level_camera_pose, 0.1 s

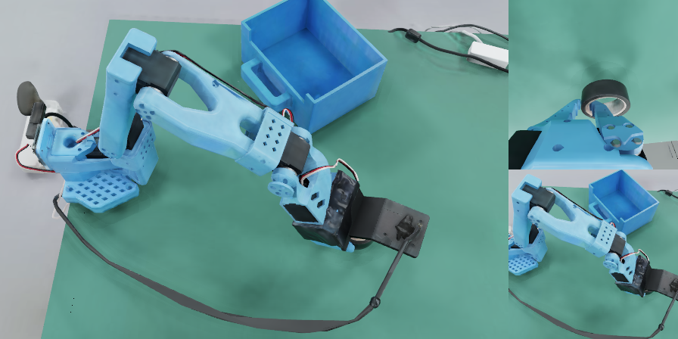R 110 542 219, 47 87 -16, 33 -1 94, 9. Camera 583, 0 88 48, 100 0 0
R527636305547587484533499594009

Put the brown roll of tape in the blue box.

R525623312547587488527499596000
